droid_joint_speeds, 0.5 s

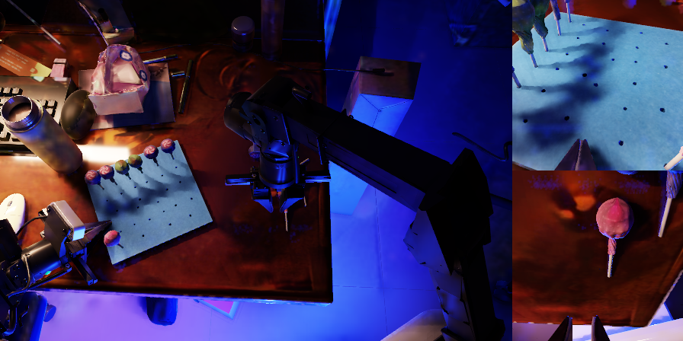R joints 16 122 107 -84 -11 45, 352 -158 74, -24 12 -96, -48 -88 1, 14. L joints -4 138 94 -17 64 59, 498 123 17, 17 -91 -38, -98 -19 0, 0. Camera 158 -3 766, 36 -21 -91, -51 -86 0

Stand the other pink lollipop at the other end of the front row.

[-0.07, -0.04, -0.07, 0.01, 0.01, -0.07, 0.83, 0.00, 0.00, 0.00, 0.00, 0.00, 0.00, 1.00]
